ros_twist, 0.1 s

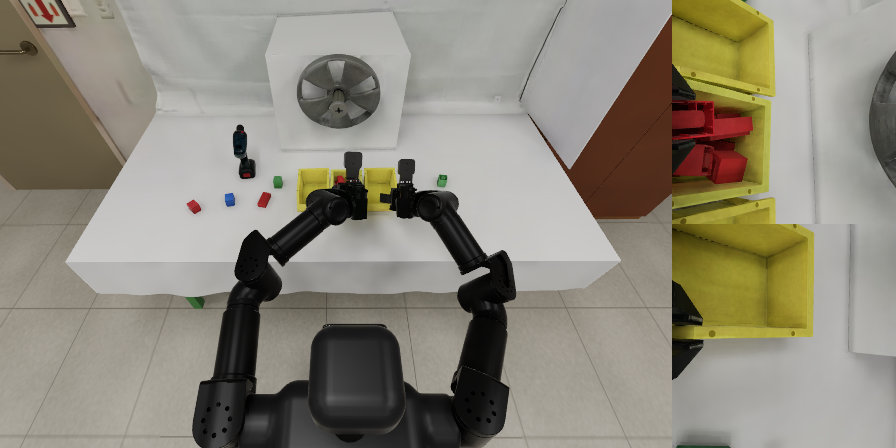R 714 -201 69, 77 -3 -64, -4 -100 0, 10. L 708 -8 114, 82 17 -55, 13 -98 -12, 31. Camera -94 18 923, 62 0 -78, -1 -100 -1

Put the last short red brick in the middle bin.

right_twist: {linear: {x: 0.000, y: 0.000, z: 0.000}, angular: {x: 0.00, y: 0.00, z: 0.00}}
right_gripper: {position: 0.000}
left_twist: {linear: {x: 0.000, y: 0.001, z: -0.130}, angular: {x: 0.00, y: 0.00, z: 0.00}}
left_gripper: {position: 0.000}
